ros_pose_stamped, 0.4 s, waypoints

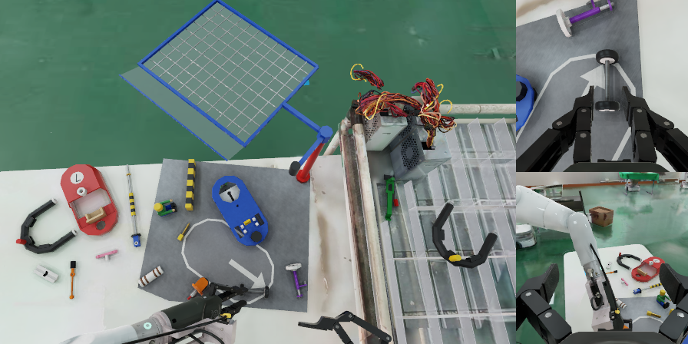R 349 -40 448, 13 98 -12, 99 -13 2, 100. L 422 29 54, 26 -67 -70, -92 4 -38, 29. Camera 447 23 918, 34 -3 -94, 3 -100 4
right_pose: {position: {x: 0.3494, y: -0.0397, z: 0.4484}, orientation: {x: -0.557, y: -0.501, z: -0.503, w: 0.431}}
right_gripper: {position: 0.1000}
left_pose: {position: {x: 0.4218, y: 0.0286, z: 0.0541}, orientation: {x: 0.586, y: -0.712, z: 0.367, w: 0.122}}
left_gripper: {position: 0.0295}

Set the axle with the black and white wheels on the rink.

left_pose: {position: {x: 0.4233, y: 0.0264, z: 0.0492}, orientation: {x: 0.584, y: -0.715, z: 0.365, w: 0.122}}
left_gripper: {position: 0.0277}
